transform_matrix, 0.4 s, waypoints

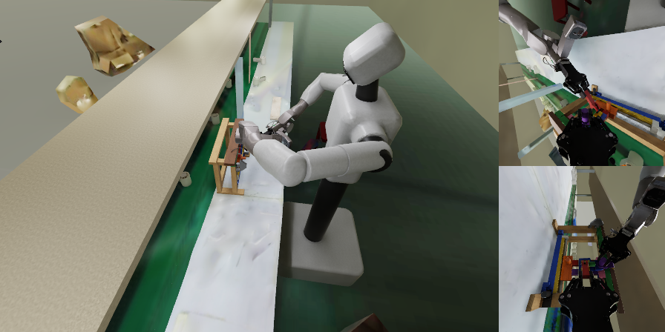R 415 -124 135, 60 80 0, 0 -1 100, 16. L 426 -77 190, 4 -70 -71, -3 71 -70, 16. Camera 303 798 906, 10 -70 -71, -99 -15 0
right matrix: -0.797 0.004 0.604 0.415 0.604 -0.006 0.797 -0.124 0.007 1.000 0.002 0.135; gripper: 0.016
left matrix: -0.999 -0.026 0.036 0.426 -0.044 0.709 -0.704 -0.077 -0.008 -0.704 -0.710 0.190; gripper: 0.016

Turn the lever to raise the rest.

right matrix: -0.927 -0.004 0.375 0.439 0.375 -0.001 0.927 -0.133 -0.003 1.000 0.003 0.135; gripper: 0.008
left matrix: -0.999 -0.019 0.041 0.423 -0.043 0.707 -0.706 -0.078 -0.016 -0.707 -0.707 0.191; gripper: 0.000
